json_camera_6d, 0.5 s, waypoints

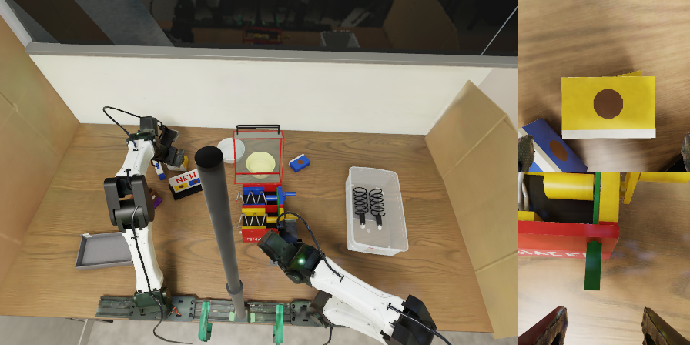R 83 235 905, -2 0 100, 100 -5 2, 48. L -345 -59 1120, 10 13 99, 96 25 -13, 92. Camera 1008, 2 -54 -84
{"right": {"position": [0.083, 0.235, 0.905], "rotation": [-0.053, -0.999, 0.003, 0.998, -0.053, 0.024], "gripper": 0.048}, "left": {"position": [-0.345, -0.059, 1.120], "rotation": [0.261, -0.960, 0.103, 0.960, 0.247, -0.130], "gripper": 0.092}}

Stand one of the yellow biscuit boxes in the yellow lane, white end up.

{"right": {"position": [0.114, 0.141, 0.909], "rotation": [-0.148, -0.989, -0.027, 0.983, -0.150, 0.107], "gripper": 0.063}, "left": {"position": [-0.343, -0.048, 1.126], "rotation": [0.250, -0.960, 0.126, 0.963, 0.232, -0.138], "gripper": 0.093}}
